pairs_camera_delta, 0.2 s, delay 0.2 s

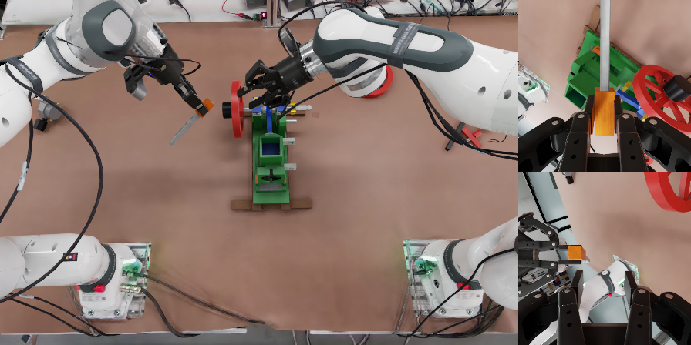R -31 -187 796, -81 35 46, 58 45 68, 45. L -149 -170 809, 47 53 71, -40 -59 70, 21. Camera 1042, -3 -33 -94

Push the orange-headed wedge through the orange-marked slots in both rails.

R: position x=+0 y=+0 z=+0 grip=-1 | L: position x=+40 y=+2 z=-3 rotation rx=-3.2 ry=-0.4 rz=-0.5 grip=-21
